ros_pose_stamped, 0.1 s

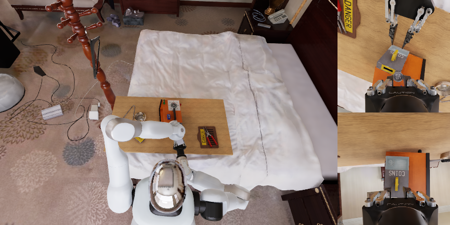R 468 -45 232, 97 19 -15, -18 98 9, 29. L 508 -11 304, 57 4 -82, -39 89 -23, 25. Camera -92 1 1411, 54 3 -84, 8 -100 2
right_pose: {position: {x: 0.4679, y: -0.0449, z: 0.2322}, orientation: {x: -0.038, y: 0.756, z: 0.091, w: 0.647}}
right_gripper: {position: 0.0288}
left_pose: {position: {x: 0.5078, y: -0.0111, z: 0.3038}, orientation: {x: -0.226, y: 0.926, z: -0.049, w: 0.298}}
left_gripper: {position: 0.0247}

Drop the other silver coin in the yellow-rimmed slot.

right_pose: {position: {x: 0.4679, y: -0.0449, z: 0.2322}, orientation: {x: -0.038, y: 0.756, z: 0.091, w: 0.646}}
right_gripper: {position: 0.0300}
left_pose: {position: {x: 0.5201, y: -0.0322, z: 0.3170}, orientation: {x: -0.130, y: 0.917, z: -0.004, w: 0.378}}
left_gripper: {position: 0.0000}
